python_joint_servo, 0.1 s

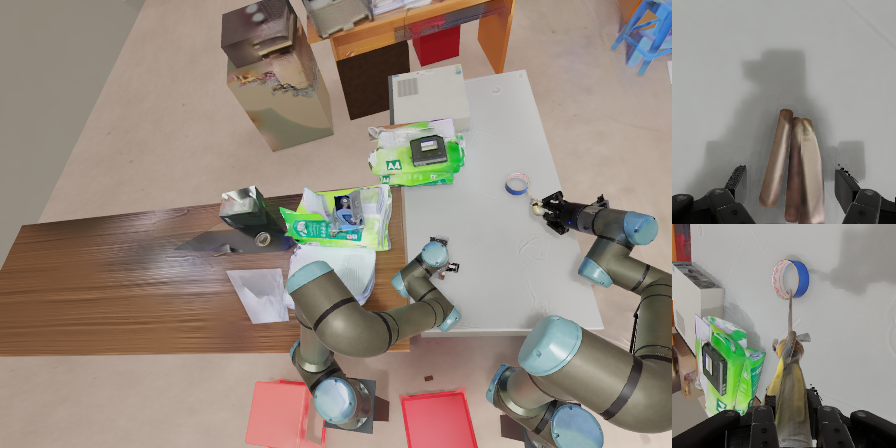R joints 60 -84 119 -144 -44 -140, 614 -290 240, 57 49 -66, -63 -26 -73, 26. L joints 42 -68 121 -155 -81 145, 494 14 26, 25 -5 -97, -21 -98 0, 73. Camera -21 18 1359, 45 27 -85, 12 -96 -24
right.servo_j([1.040, -1.474, 2.070, -2.520, -0.775, -2.439])
right.gripper.move(0.026)
left.servo_j([0.727, -1.191, 2.106, -2.697, -1.418, 2.535])
left.gripper.move(0.073)

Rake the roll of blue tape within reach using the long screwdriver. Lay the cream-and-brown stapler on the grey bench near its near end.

right.servo_j([1.040, -1.474, 2.073, -2.520, -0.774, -2.439])
right.gripper.move(0.000)
left.servo_j([0.727, -1.188, 2.108, -2.704, -1.418, 2.535])
left.gripper.move(0.072)
